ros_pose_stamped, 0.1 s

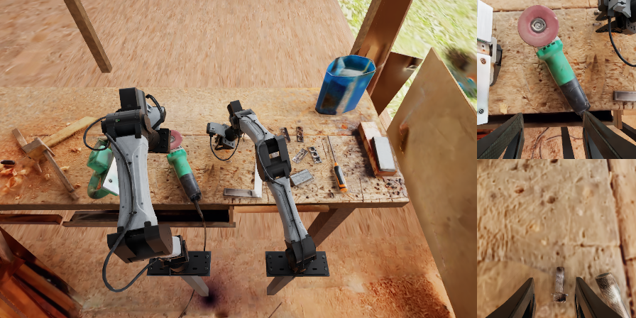R 495 95 14, 3 63 -78, 100 0 3, 35. L 278 243 300, 45 1 -89, -1 -100 -1, 51. Camera -184 4 918, 56 0 -83, 0 -100 1
right_pose: {position: {x: 0.4946, y: 0.0952, z: 0.0145}, orientation: {x: -0.664, y: -0.669, z: -0.247, w: 0.223}}
right_gripper: {position: 0.0347}
left_pose: {position: {x: 0.2776, y: 0.2427, z: 0.2999}, orientation: {x: -0.972, y: 0.007, z: -0.234, w: 0.005}}
left_gripper: {position: 0.0511}

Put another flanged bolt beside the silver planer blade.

right_pose: {position: {x: 0.4946, y: 0.0949, z: 0.0183}, orientation: {x: -0.658, y: -0.672, z: -0.259, w: 0.221}}
left_pose: {position: {x: 0.2776, y: 0.2426, z: 0.2999}, orientation: {x: -0.972, y: 0.007, z: -0.233, w: 0.004}}
left_gripper: {position: 0.0513}
